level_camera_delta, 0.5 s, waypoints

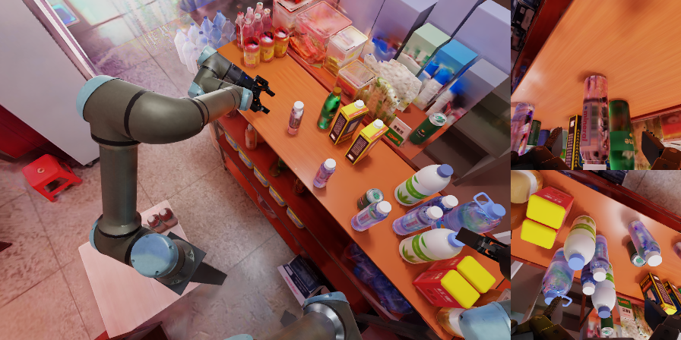R 479 566 86, 25 87 42, -88 2 48, 87. L 64 861 687, 80 56 -23, 28 1 96, 84. Camera 1793, 0 91 41, 100 0 0

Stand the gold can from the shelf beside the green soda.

R500500500500500500501 L426603362500463508499
